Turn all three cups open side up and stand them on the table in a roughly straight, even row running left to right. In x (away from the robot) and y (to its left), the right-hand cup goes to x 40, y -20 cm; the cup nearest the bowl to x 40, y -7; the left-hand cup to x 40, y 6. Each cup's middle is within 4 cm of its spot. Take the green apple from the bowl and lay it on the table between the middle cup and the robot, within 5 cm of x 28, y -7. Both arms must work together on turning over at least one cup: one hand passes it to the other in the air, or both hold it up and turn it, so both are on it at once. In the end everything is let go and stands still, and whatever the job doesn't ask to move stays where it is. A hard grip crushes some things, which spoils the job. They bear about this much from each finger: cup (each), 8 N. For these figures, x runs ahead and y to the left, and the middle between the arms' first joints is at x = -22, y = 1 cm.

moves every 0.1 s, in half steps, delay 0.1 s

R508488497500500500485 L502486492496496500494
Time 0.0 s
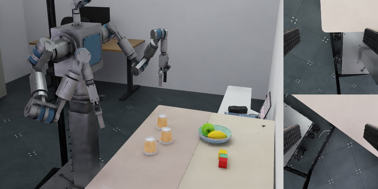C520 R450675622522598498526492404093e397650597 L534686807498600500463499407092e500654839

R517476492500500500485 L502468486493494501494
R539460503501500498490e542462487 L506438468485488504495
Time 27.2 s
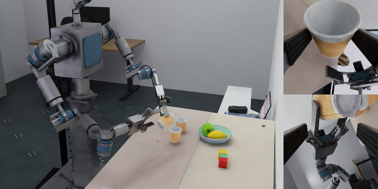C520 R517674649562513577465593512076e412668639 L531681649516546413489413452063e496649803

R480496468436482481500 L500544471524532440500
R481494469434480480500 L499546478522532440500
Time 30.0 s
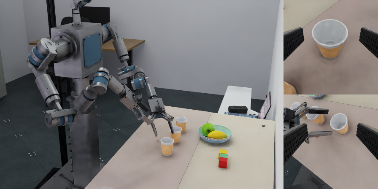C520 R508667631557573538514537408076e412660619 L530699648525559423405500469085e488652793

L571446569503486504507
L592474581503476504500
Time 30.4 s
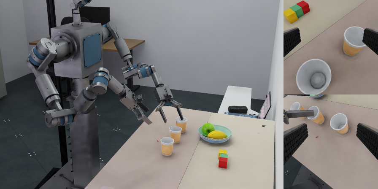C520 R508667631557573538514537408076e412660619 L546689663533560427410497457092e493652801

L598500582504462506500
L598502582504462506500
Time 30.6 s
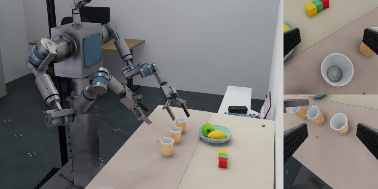C520 R508667631557573538514537408076e412660619 L556689672541562434417495444092e493653803

L601506581504462506500
L602508579505462504500
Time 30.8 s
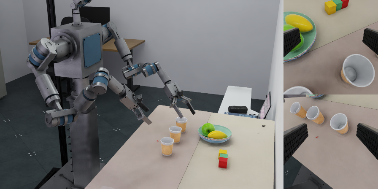C520 R508667631557573538514537408076e412660619 L567689681549564441426494433092e494653803

L595516567503470504500e531474510
L585524554501480503500e535470514
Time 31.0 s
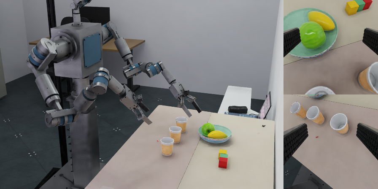C520 R508667631557573538514537408076e412660619 L580692690556567450438493422092e496650803

L558528527502490501500
L526528497
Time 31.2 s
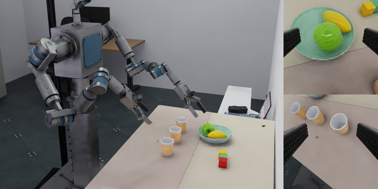C520 R508667631557573538514537408076e412660619 L587695694557567453441494419092e498648804

L509514491
hold
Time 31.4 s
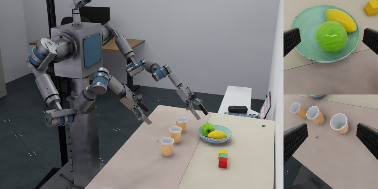C520 R508667631557573538514537408076e412660619 L589698693557568454442494419092e499647803

hold
hold
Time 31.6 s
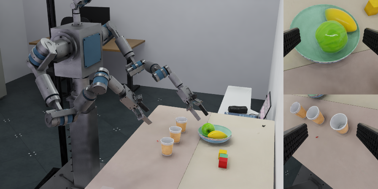C520 R508667631557573538514537408076e412660619 L589698693557568454442494419092e498647802

hold
hold
hold
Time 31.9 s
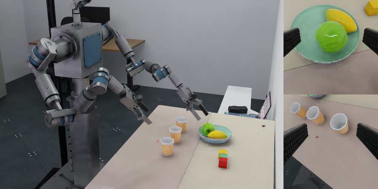C520 R508667631557573538514537408076e412660619 L589698693557568454442494419092e498647802

L505514494
L512526488
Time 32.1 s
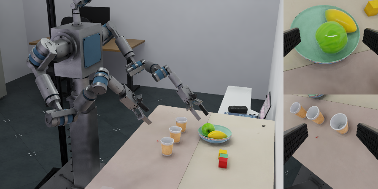C520 R508667631557573538514537408076e412660619 L589699693558567454442494419092e498646802

L521542479
L528554473
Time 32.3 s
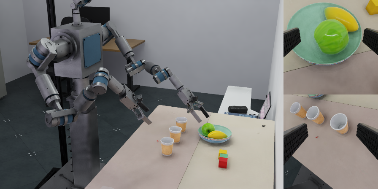C520 R508667631557573538514537408076e412660619 L591702691557568454442494419092e498645800

L520544481e509464471
L514526484e512468479
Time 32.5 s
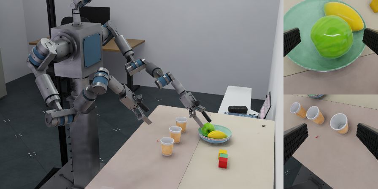C520 R508667631557573538514537408076e412660619 L593708689557568454442493419092e498642796

L512518493
L508512493
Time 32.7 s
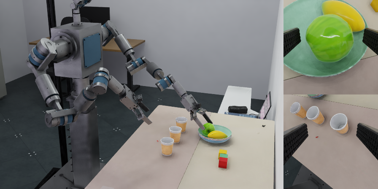C520 R508667631557573538514537408076e412660619 L595711688557568454442494419092e499638793

L504512495
L503506495
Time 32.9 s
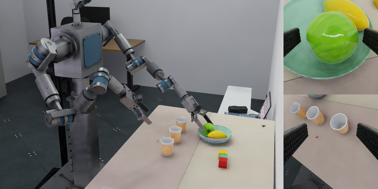C520 R508667631557573538514537408076e412660619 L596712687557568454442494419092e499637792

L502502496500498500471
L501500498500498500471
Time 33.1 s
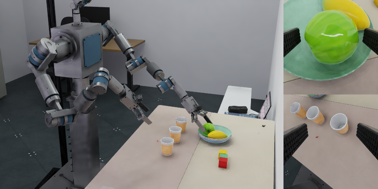C520 R508667631557573538514537408076e412660619 L596713687558568454442494419087e499636791

L501502498500500500481
L502500501500500500491
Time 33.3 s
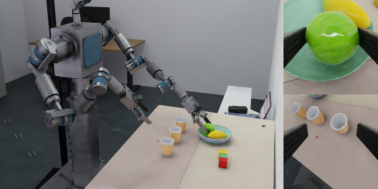C520 R508667631557573538514537408076e412660619 L596713687558567454443494418073e499636790

L500500500500500500492
L500502500500500500492
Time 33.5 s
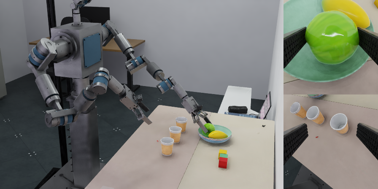C520 R508667631557573538514537408076e412660619 L596713686558567454443494418072e499636790

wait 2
L499484502
L498470504
L493440506
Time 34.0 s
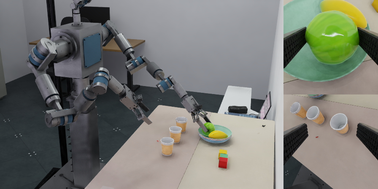C520 R508667631557573538514537408076e412660619 L596710686558567453442493419072e499637791

L491416509
L463412507500504500490
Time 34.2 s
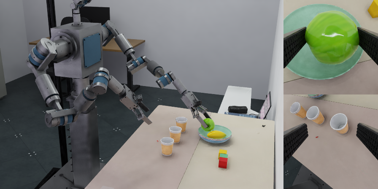C520 R508667631557573538514537408076e412660619 L595700687558567454443493418072e501638796

L438416506503508499490e516516545
L410444504503510499490e505526540
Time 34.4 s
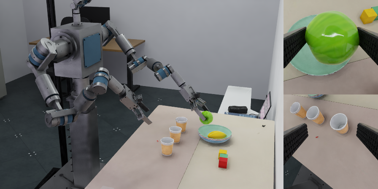C520 R508667631557573538514537408076e412660619 L588690687557567452440494420072e502640800

L394468499503512499490
L385486496503514499490
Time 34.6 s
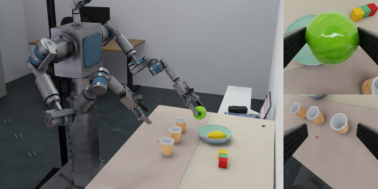C520 R508667631557573538514537408076e412660619 L579686687555567451437494422072e502642803

L384490494503514499490
L384500494504512502490e458550500
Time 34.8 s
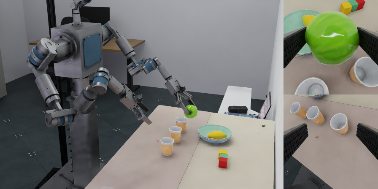C520 R508667631557573538514537408076e412660619 L566685686553567448433495426072e500647805

L384504494504512502490e448554493
L383510491503514499490
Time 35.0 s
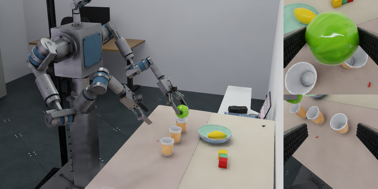C520 R508667631557573538514537408076e412660619 L551685686549569447429496430072e495653805

L384516492503514499490
L388530494503514499490e439550498
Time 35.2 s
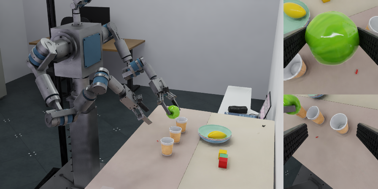C520 R508667631557573538514537408076e412660619 L541686685548569445426497433072e491656805

L389542492503514499490e424558497
L414576495504512502490
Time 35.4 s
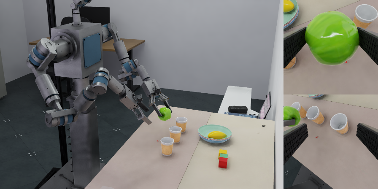C520 R508667631557573538514537408076e412660619 L530689684545569443422499437072e485661805

L444596496502512501490
L473594501503512499490e449540529
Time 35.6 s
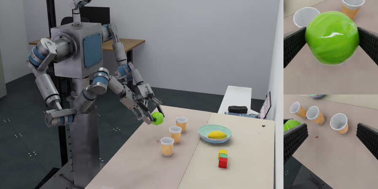C520 R508667631557573538514537408076e412660619 L521697683542569441419499441072e479666807

L493584501503512499490e449534520
L498560499501506503490
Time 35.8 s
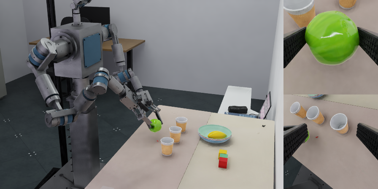C520 R508667631557573538514537408076e412660619 L519708684540570441417500445072e475670810

L499538502502504501490
L500524500e470514499
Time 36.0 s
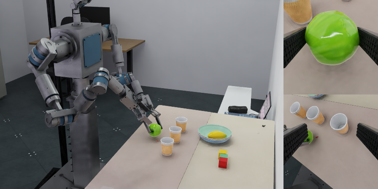C520 R508667631557573538514537408076e412660619 L519713683538570440415500447072e472672811

L500520500e461516495
L496514498
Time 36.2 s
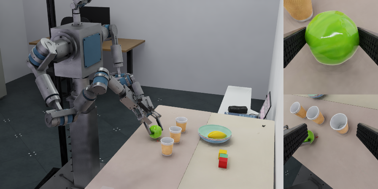C520 R508667631557573538514537408076e412660619 L519716684538571440415501447072e470673811

L499508497
L500506500
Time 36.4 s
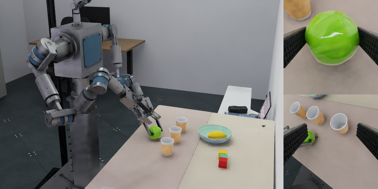C520 R508667631557573538514537408076e412660619 L519716684538571440415501447072e468673811

Le489504499
Le490504498
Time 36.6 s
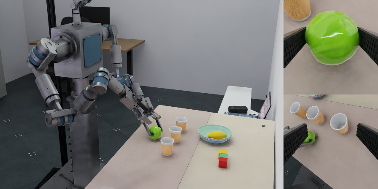C520 R508667631557573538514537408076e412660619 L519716683538570440415501447072e467673811

hold
hold
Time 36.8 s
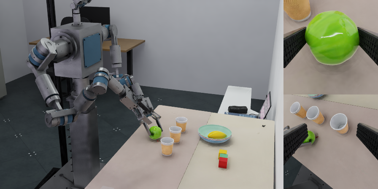C520 R508667631557573538514537408076e412660619 L519716683538570440415501447072e466674811

L500498500500500500523
L499498502500500500523
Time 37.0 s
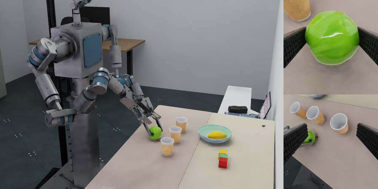C520 R508667631557573538514537408076e412660619 L519717683538570440415501447076e466674811

L493488510500500500517
L489478519
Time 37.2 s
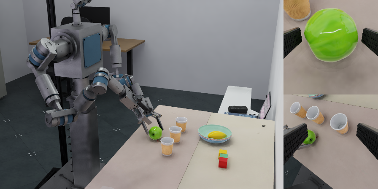C520 R508667631557573538514537408076e412660619 L519716684538570440415501447091e466674811

L482456529e478510509
L478436536e475510506
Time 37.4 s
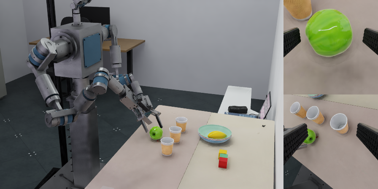C520 R508667631557573538514537408076e412660619 L516712688538571440415501448092e465675812

L483426527
L489422519
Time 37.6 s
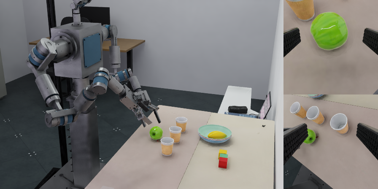C520 R508667631557573538514537408076e412660619 L515706690538571440415501447092e463675812

L492440512
L495458506
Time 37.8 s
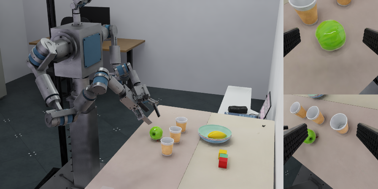C520 R508667631557573538514537408076e412660619 L514698692538571440415500447092e464675811

L498478504
L500494500
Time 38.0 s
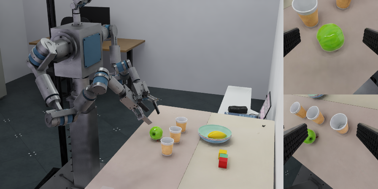C520 R508667631557573538514537408076e412660619 L514694693538570440415500447092e465674810

hold
hold
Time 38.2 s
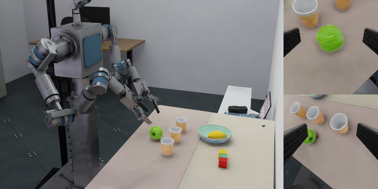C520 R508667631557573538514537408076e412660619 L514694693538570440415500447092e465674809

hold
hold
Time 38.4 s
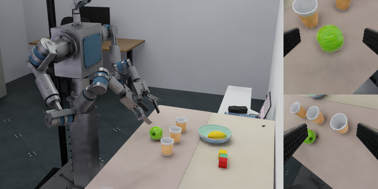C520 R508667631557573538514537408076e412660619 L514694693538570440415500447092e465674809

hold
hold
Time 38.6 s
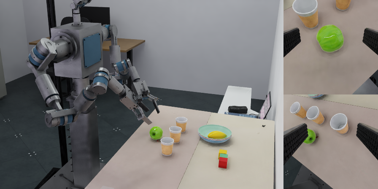C520 R508667631557573538514537408076e412660619 L514694693538570440415500447092e465674809

hold
hold
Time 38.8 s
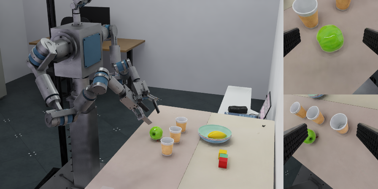C520 R508667631557573538514537408076e412660619 L514694693538570440415500447092e465674809

hold
hold
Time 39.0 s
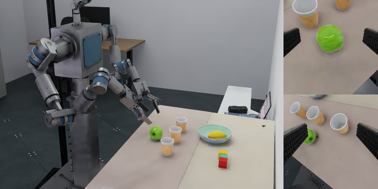C520 R508667631557573538514537408076e412660619 L514694693538570440415500447092e465674809

hold
hold
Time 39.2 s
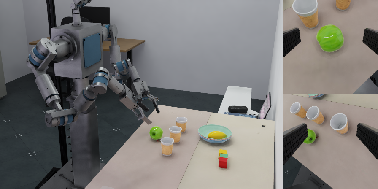C520 R508667631557573538514537408076e412660619 L514694693538570440415500447092e465674809

done
